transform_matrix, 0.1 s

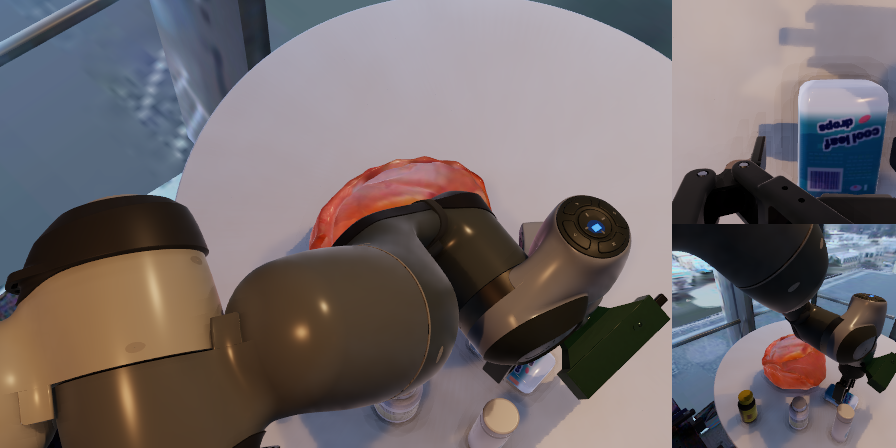R 581 -302 30, 2 1 -100, -100 2 -2, 89. Camera 160 -379 995, 34 34 -87, 71 -71 0
matrix: -0.020 -1.000 0.018 0.581 -1.000 0.020 0.005 -0.302 -0.005 -0.018 -1.000 0.030; gripper: 0.089

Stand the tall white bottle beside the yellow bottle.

matrix: -0.238 -0.971 0.003 0.562 -0.971 0.238 0.004 -0.301 -0.004 -0.002 -1.000 0.099
